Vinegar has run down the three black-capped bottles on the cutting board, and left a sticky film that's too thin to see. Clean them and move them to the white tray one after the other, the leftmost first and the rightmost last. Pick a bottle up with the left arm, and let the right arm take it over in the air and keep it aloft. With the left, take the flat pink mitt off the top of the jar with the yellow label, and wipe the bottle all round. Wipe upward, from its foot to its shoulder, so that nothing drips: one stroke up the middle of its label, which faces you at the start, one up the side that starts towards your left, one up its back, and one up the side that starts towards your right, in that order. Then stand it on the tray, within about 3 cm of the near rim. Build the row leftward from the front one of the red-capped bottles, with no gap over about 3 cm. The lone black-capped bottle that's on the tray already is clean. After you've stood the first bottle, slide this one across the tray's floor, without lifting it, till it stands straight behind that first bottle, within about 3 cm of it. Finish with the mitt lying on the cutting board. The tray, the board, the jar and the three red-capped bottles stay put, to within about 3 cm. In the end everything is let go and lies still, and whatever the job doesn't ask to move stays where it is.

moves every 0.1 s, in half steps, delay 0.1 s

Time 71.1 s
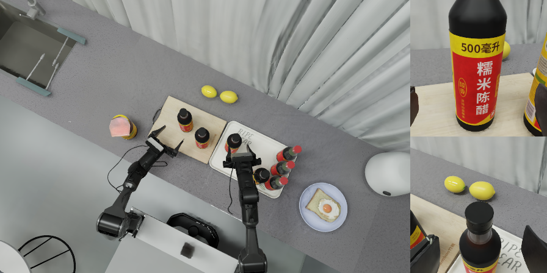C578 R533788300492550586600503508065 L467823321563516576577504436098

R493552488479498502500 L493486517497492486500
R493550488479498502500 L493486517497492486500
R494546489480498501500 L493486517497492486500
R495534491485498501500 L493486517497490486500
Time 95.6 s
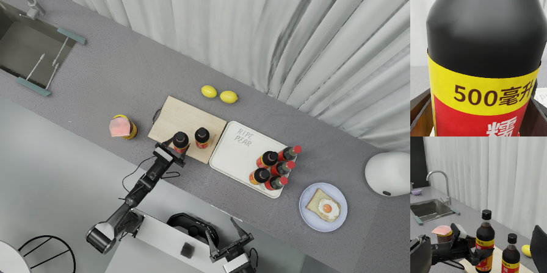C578 R510737229452500588588502548079 L478803306559515579580504440064

R489516526 L501358463533506481490
R489516526 L508350451527512479490
R490516528 L507358458526510482490
R492516527 L517346437523518483490
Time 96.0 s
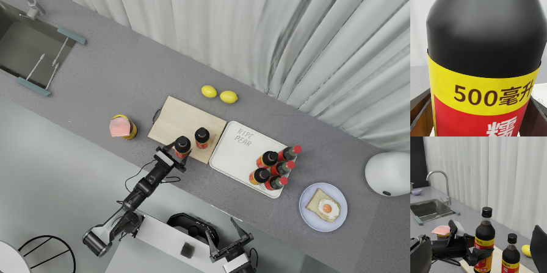C578 R510737229452500588588502548079 L481798300564519575576503435064

R492516527 L509352452526514480490
R489516526 L513352443526520480490
R489516526 L518352436525526478490
R490516528 L512362451525520478490
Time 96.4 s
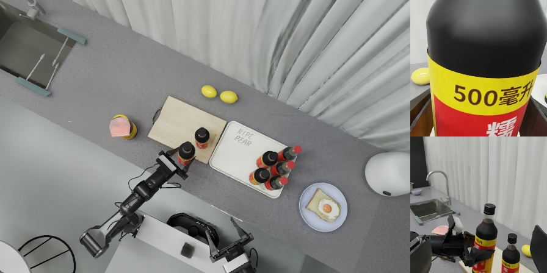C578 R510737229452500588588502548079 L485793293570522568569502428064

R492516527 L508366455524518476490
R492516527 L508366451521520475490
R490516528 L513366439519526476490
R489516526 L513372439517524477490
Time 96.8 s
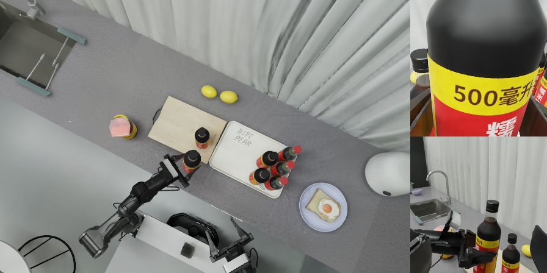C578 R510737229452500588588502548079 L492785283583521553554499416064

R489516526 L514376436516526476490
R490516528 L517380430515530476490
R492516527 L515390438514528479490
R492516527 L518394432511530478490
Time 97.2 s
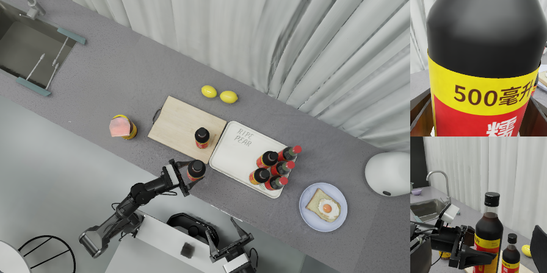C578 R510737229452500588588502548079 L496777272591517537538499407064

R490516528 L523402427508534477490
R489516526 L517412437508528477490
R489516526 L516414433506532477490
R490516528 L514416432506532477490
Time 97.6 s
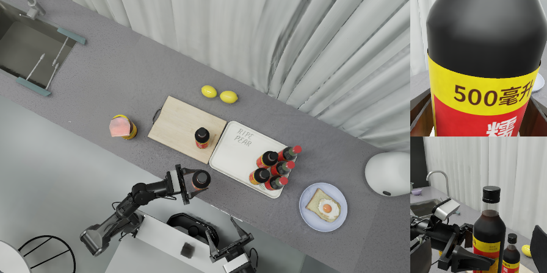C578 R510737229452500588588502548079 L501772263597514521521500402064

R492516527 L514418432504530478490
R492516527 L506424447502522478490
R490516528 L503426451502520478490
R489516526 L503430453500518479490
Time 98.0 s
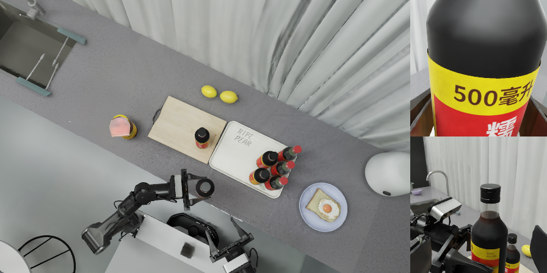C578 R510737229452500588588502548079 L503770257599512509509500400064

R489516526 L502430452500518479490
R492516527 L498432454500518479490
R492516527 L497430456500516479490
R490516528 L496432457499516480490
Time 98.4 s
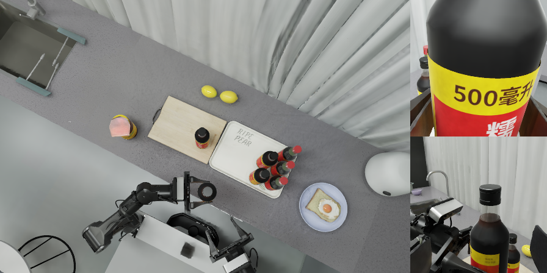C578 R510737229452500588588502548079 L505769253599511502501500400064

R489516526 L496432457499516480490
R489516526 L496432457499516480490
R490516528 L495432460499514480490
R492516527 L491432466499512480490
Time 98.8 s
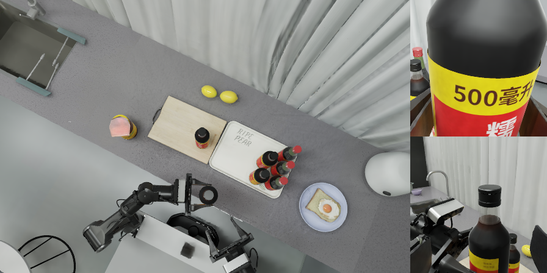C578 R510737229452500588588502548079 L507769250599511497497500400064

R492516527 L490434472499510480490
R489516526 L489434474499508480490
R489516526 L490434476497506481490
R490516528 L488434477497506481490
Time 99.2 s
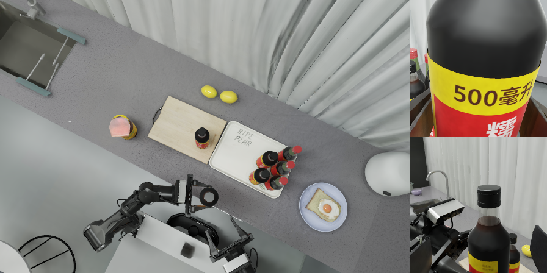C578 R510737229452500588588502548079 L507768250599511495495501400064

R492516527 L488434477497506481490
R492516527 L488436477497506481490
R489516526 L488438477497506481490
R489516526 L488438477497506481490
R490516528 L488438477497506481490
R492516527 L488438477497506481490
R492516527 L488438477497506481490
R490516528 L488438477497506481490
R489516526 L488438477497506481490
R489516526 L488438477497506481490
R490516528 L490444481498504483490
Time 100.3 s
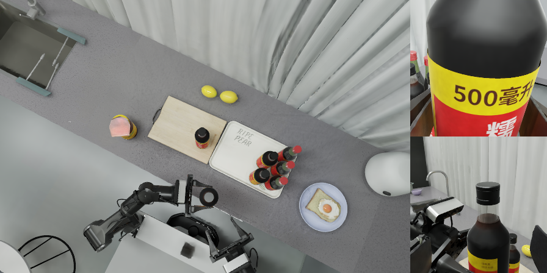C578 R510737229452500588588502548079 L507766249600508494494500400064

R492516527 L492458484498504488490
R492516527 L492476489499502494490
R489516526 L494486492
R489516526 L494488492
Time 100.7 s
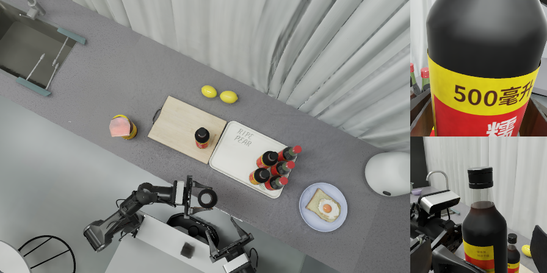C578 R510737229452500588588502548079 L507762248600504493493500400064

R490516528 L494488492
R492516527 L494488492
R492516527 L494488492
R490516528 L494488492
R489516526 L494488492
R489516526 L494488492
R490516528 L495490494
R492516527 L497492495
R492516527 L498496496
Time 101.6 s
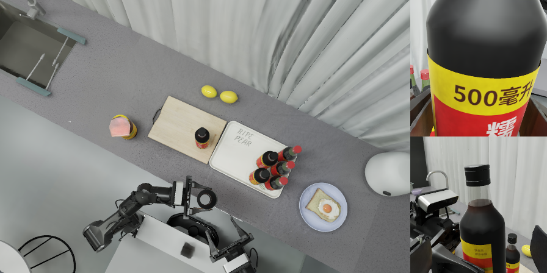C578 R510737229452500588588502548079 L506761247600503493493501400064

R489516526
R489516526
R489516526
R484514547492494497500 L503516505497498504490
R475512565489488497500 L506532511498496510490
R470504577492480497491 L507534512498496510490
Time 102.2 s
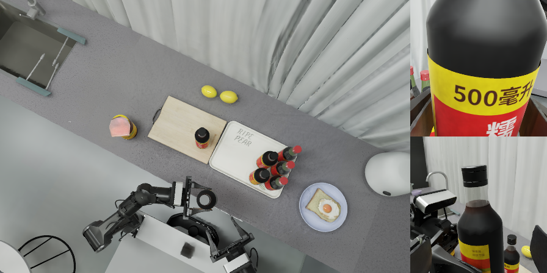C578 R510735230451499587587502549079 L506761247600504493493501400064

R469504582493476499491 L507530512498496510490
R470502584496476500495 L506522511498496505490
R470502584498478501500 L504514507
R467502574499484503500 L504512507
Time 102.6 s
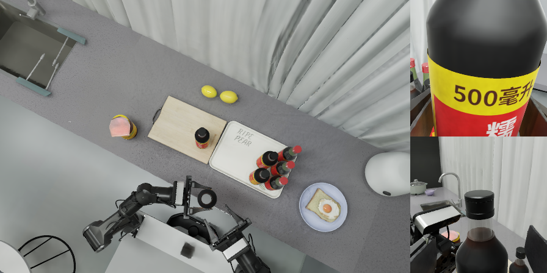C578 R507732240442498581581500558070 L506764248600507494494500400064

R460506571496490502500 L504510507
R461510563495494503490 L504508507
R464512560493498504490 L504508507
R475514547493498504495 L504508507
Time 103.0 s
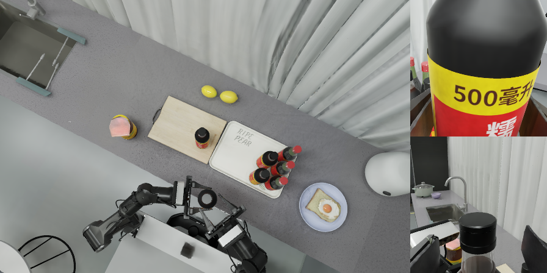C578 R502731248439497579579498561061 L506764248600507494494500400064

R481514537493498504500 L504508507
R487514527495498503500 L504508507
R491512521 L504508507
R491512518495498503460 L503506505
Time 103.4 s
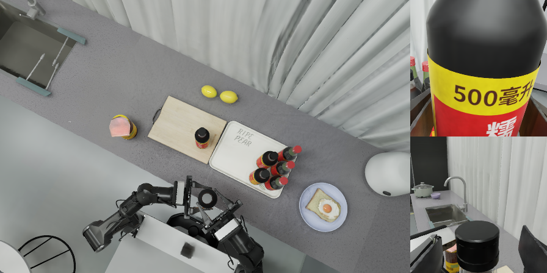C578 R500731250439497580580499561061 L506765248600507495495500400064

R491512518494498501460 L502504504
R495502512497498504460 L505512504500500504490
R497490506501500506470 L505522506501500506490
R502470495507500510470 L509540509500502513490
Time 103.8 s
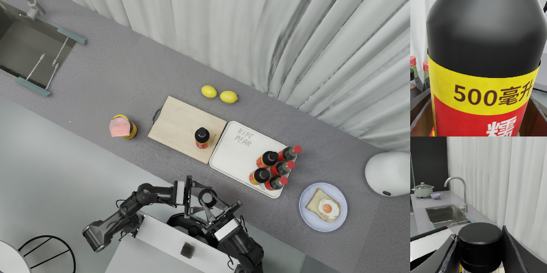C578 R500730250439497579580499561031 L506765248600507495495499400064

R510450484515502515470 L515558510500502518490
R509448482515502515490 L515562510499502519490
R510444481516502517490 L515566510500504521490
R509444479516502517490 L508566511500504521536
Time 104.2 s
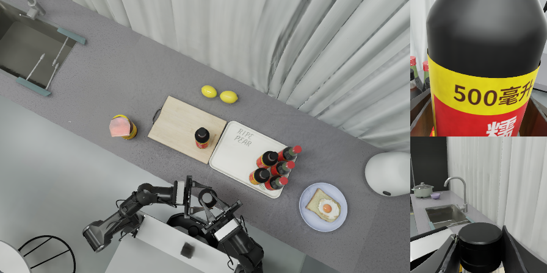C578 R500730250439497580580499561031 L506765248600507495495499400064

R509444479514500518490 L502564512500504521536
R528444481514510518490 L476562515497504520529
R545444483516518517490 L453560514493506522509
R571436481518530518490 L445556515488502520500
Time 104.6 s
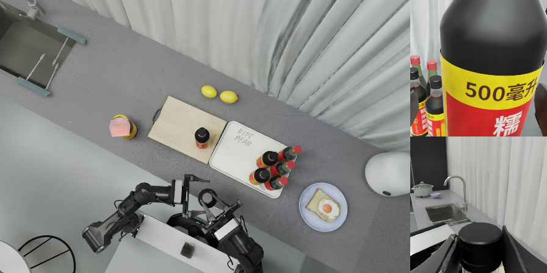C578 R501732251441499581581500559031 L501764250600507497497499400098

R594426477522540516490 L447554519484500517500
R585420473524534516490 L465558519483500516500
R590412469528536515490 L476558528475492513500
R593410467528538515490 L482556539468486512500
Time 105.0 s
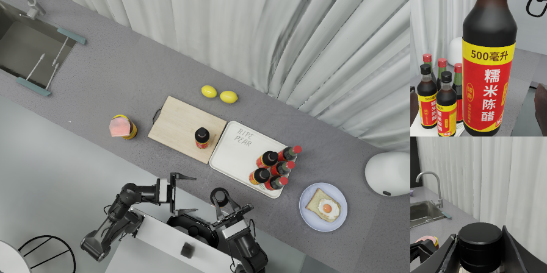C578 R513731252457500590590499543031 L492762252600506502502497400098

R582414466528534515490 L490556541468486512500
R585410464531536511490 L489556549467482511474
R590408461531538508490 L489556556463476508474
R581408460531532508490 L491558552466480509486
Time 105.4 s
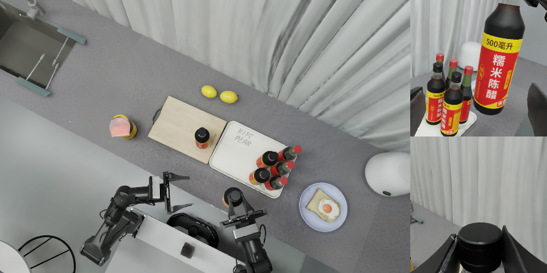C578 R526729253475500597597501525031 L487760256599502514514486402074

R584410458531536507490 L489560556463478508500
R589412458531538504490 L485564562463476508500
R575414458531532504490 L491566559466478509500
R580416458531536499490 L490570562466478509500
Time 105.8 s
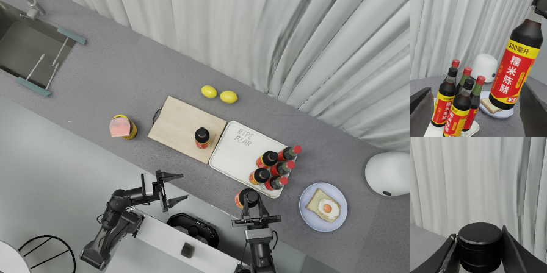C578 R537727252492500600600501508031 L484758259597499526524474407072

R584418458530540498490 L485574567463474508500
R570422461529534499490 L490574562467478511500
R574424461528536497490 L486576564466476509500
R581430464527540495490 L480580569465472507500
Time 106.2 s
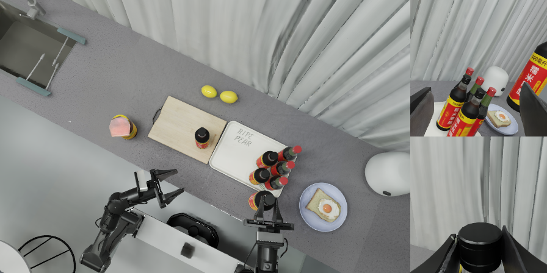C578 R550724249513499599599500487031 L479758265592496540535460415072

R567436472526532493490 L486580564469478510500
R572440473522538491490 L484582567468476508500
R579440474522542491490 L477584573464472505500
R563440474522534491490 L485584567468476508500
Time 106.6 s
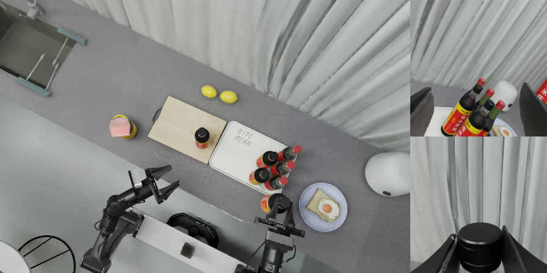C578 R562723248533499594594501467031 L474759270585494553543448426072

R567440469523538488490 L480586569470474507500
R576440464522544486490 L474592575469470505500
R557440467523534488490 L483588566472478508500
R535442472521520484490 L476590569471474506500
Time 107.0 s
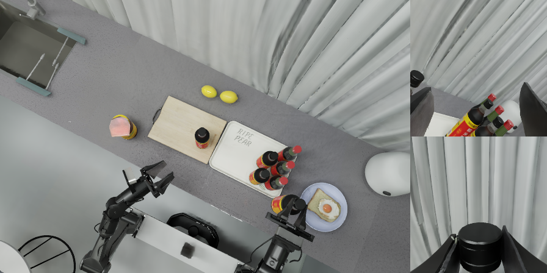C578 R573723247551499586586500449031 L469761276576493565547437439072

R513442477521510484490 L469596575471468504500
R505442479521504484490 L459604580470462500500
R501442481521504484490 L454608585472460499500
R501442481520504483490 L453612583478460498500
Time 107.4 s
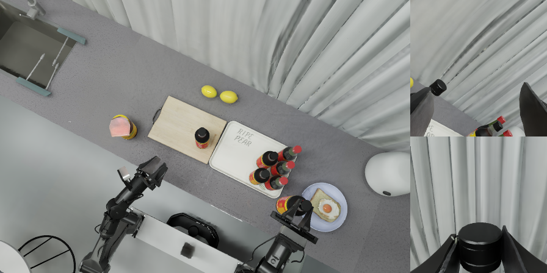C578 R575723246553499585585501447031 L461765283562492578549426454072

R501444481518502484490 L452616582483460498500
R500444482518502484490 L456622575487462498500
R500442482520502483490 L460624571490466498500
R500442482520502483490 L475608556490476503500
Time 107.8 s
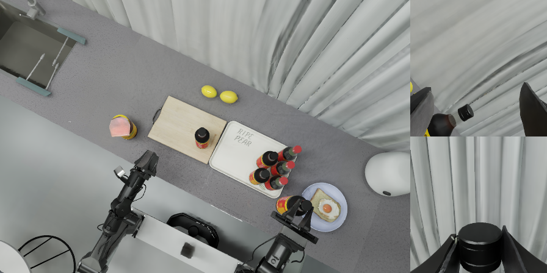C578 R575723246553499585585501447031 L451775292541489591544415470072

R499442480520504483490 L480608547494484505500
R500442482520504483490 L481616546493486508500
R500442482518502484490 L483620545490488507500
R501444481518502484490 L475618543489486508500
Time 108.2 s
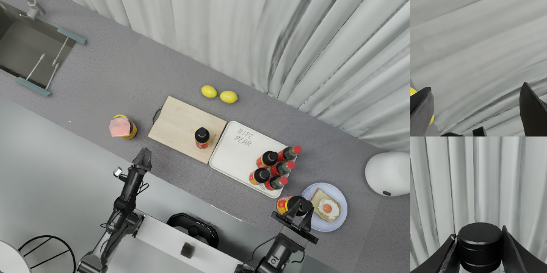C578 R575723246554498584584501446031 L444784296528485595535409475072

R500444482518502484490 L468618542487486505500
R500444482518502484490 L469616539485486506500
R500444479518504484490 L465612537482486505500
R500444482518504484490 L459610533480486504500
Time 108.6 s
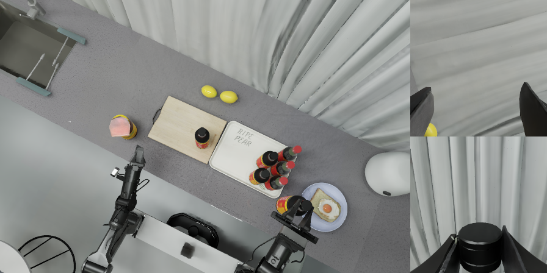C578 R575723246553499585585501447031 L435793301516486598525405483072

R500444482518502484490 L463604529480488504500
R501444481520504483490 L459604526479486502500
R500444479520504483490 L460600523479488502500
R499444480518502484490 L461596520480488504500
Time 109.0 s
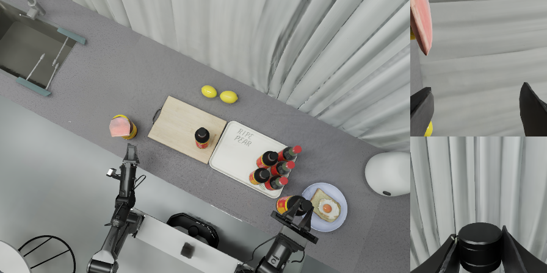C578 R575723246554499584584501446031 L425801304502490600515402490072

R499444480520502483490 L481582515481496510500
R499442480520502483490 L489576513481498512500
R499442480520502483490 L490574512481498512500
R498442479520502483490 L490576512481498512500
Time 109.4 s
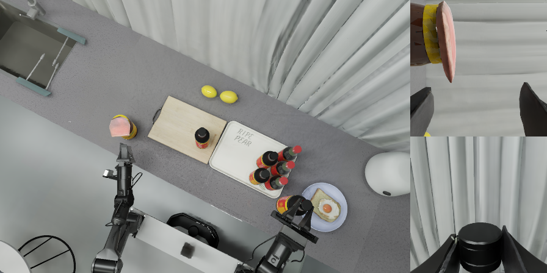C578 R575723246554499584584501446031 L418805305494493600508401493072

R498442479520502483490 L492574511481500512500
R498442479520502483490 L496570509482502514500
R498440479520502483490 L500568509481504515500
R498440479520502483490 L505568509482504516500
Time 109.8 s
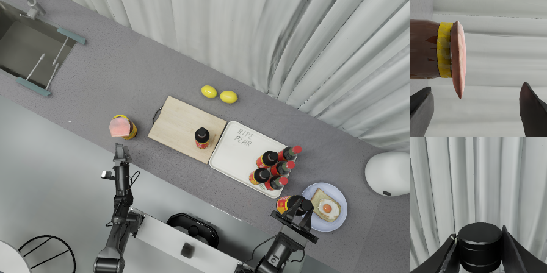C578 R576723246554498584584501446031 L414807305488494599503400494072

R497446481518502484490 L505568509482504516500
R497448481517502484490 L505570509479504516500
R497450481518500486490 L507566510482506516500
R497450481518500486490 L512562510482506516500
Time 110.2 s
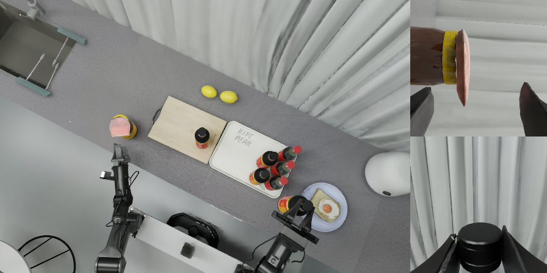C578 R576722246554497584584500446031 L411808305486495599501400495072

R496452484516500487490 L516562510481508519500
R496452484516500487490 L518560509482510521500
R496454484516500487490 L520558508482510521500
R496456484516500487490 L520560508482510521500
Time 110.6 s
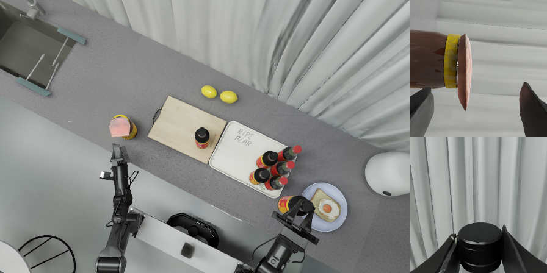C578 R576721246554496584584501446031 L411808305485495599500400495072

R497456486516500487490 L521560509482510521500
R497456486514500488490 L521562509482510521500
R497458486514500488490 L521560509482510521500
R497458486516500487490 L521560509482510521500
R497458486514500488490 L521560509482510521500
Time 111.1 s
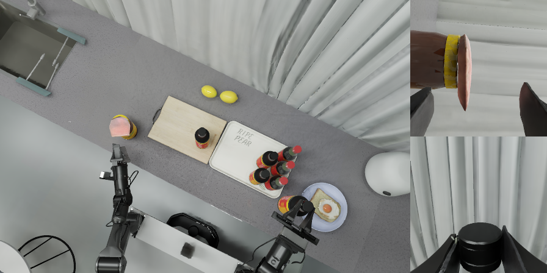C578 R576721246554496584584501446031 L411808305485495599500400495072

R497458486513502486490 L521560509482510521500
R499458485513502486490 L520560508482510521500
R499458485514502488490 L520560508482510521500
R499458485514502488490 L519546506485510519500
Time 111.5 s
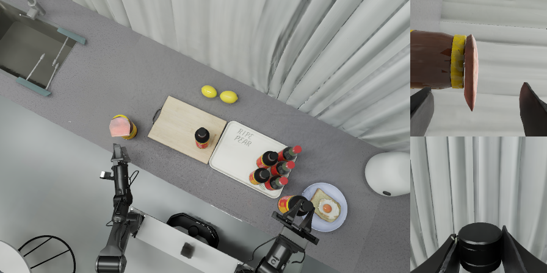C578 R576721246554496584584501446031 L411812305485499599501400499072

R499458485514502488490 L519538506489508517500
R499458485514502488490 L519536506489508517500
R499458485513502486490 L516536505489508517500
R499458485514502488490 L516534505489508517500
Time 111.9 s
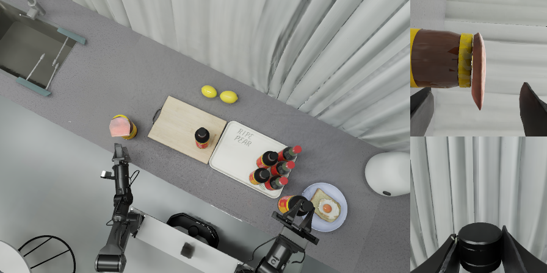C578 R576721246554496584584501446031 L411812306485499599502400500072

R499458485514502488490 L516534505489508517500
R499458485514502488490 L516536505489508517500
R501458484513502486490 L516536505489508517500
R501458484514502488490 L516536505489508517500
R498462488514502488490 L516536505489508517500
